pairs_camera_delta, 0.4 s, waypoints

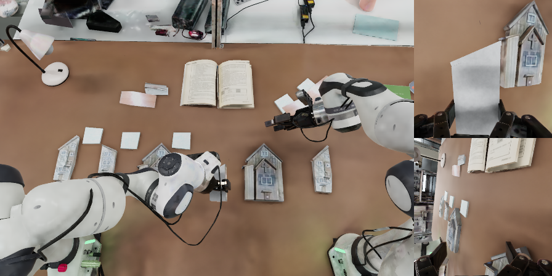R 251 -45 1082, -82 22 53, 57 14 81, 87. L 41 193 1006, 40 35 84, 92 -15 -37, 63. Camera 1129, -1 -38 -93

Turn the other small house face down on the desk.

R: position x=+106 y=-36 z=+47 rotation rx=+4.0 ry=+20.6 rz=-13.1 | L: position x=+21 y=+118 z=+17 rotation rx=+0.1 ry=-20.1 rz=+8.1 grip=-40
